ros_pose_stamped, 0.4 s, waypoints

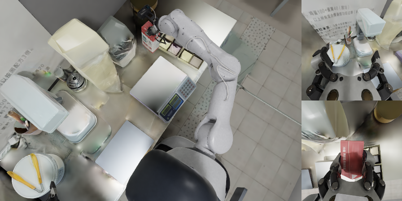R 560 -587 299, 59 -7 -81, -13 -99 -1, 60. L 460 343 431, 93 -26 -26, -27 -96 0, 121. Camera 201 -83 1214, 13 -18 -98, -82 -57 0
right_pose: {position: {x: 0.5600, y: -0.5874, z: 0.2995}, orientation: {x: 0.948, y: -0.066, z: 0.311, w: 0.014}}
right_gripper: {position: 0.0596}
left_pose: {position: {x: 0.4599, y: 0.3433, z: 0.4314}, orientation: {x: 0.787, y: -0.108, z: 0.601, w: 0.084}}
left_gripper: {position: 0.1206}

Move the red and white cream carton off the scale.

right_pose: {position: {x: 0.5599, y: -0.5902, z: 0.2145}, orientation: {x: 0.951, y: -0.066, z: 0.302, w: 0.014}}
right_gripper: {position: 0.0458}
